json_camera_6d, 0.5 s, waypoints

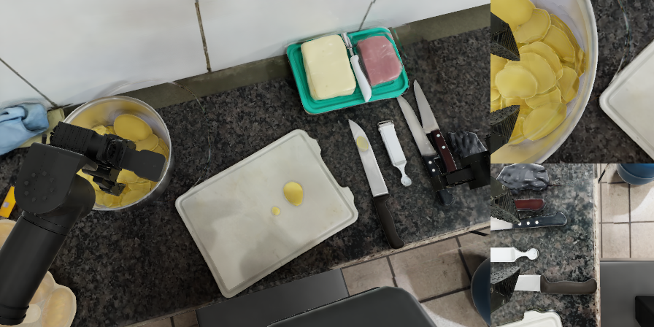R 416 36 808, 0 21 98, -97 25 -5, 55. L -267 19 897, 0 21 98, -26 94 -20, 57. Camera 958, 0 -22 -98
{"right": {"position": [0.416, 0.036, 0.808], "rotation": [0.252, 0.946, -0.204, -0.968, 0.246, -0.054], "gripper": 0.055}, "left": {"position": [-0.267, 0.019, 0.897], "rotation": [0.965, 0.256, -0.053, -0.261, 0.943, -0.204], "gripper": 0.057}}

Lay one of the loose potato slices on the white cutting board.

{"right": {"position": [0.416, 0.036, 0.808], "rotation": [0.252, 0.946, -0.204, -0.968, 0.246, -0.054], "gripper": 0.056}, "left": {"position": [-0.268, 0.020, 0.905], "rotation": [0.966, 0.252, -0.051, -0.258, 0.944, -0.205], "gripper": 0.056}}
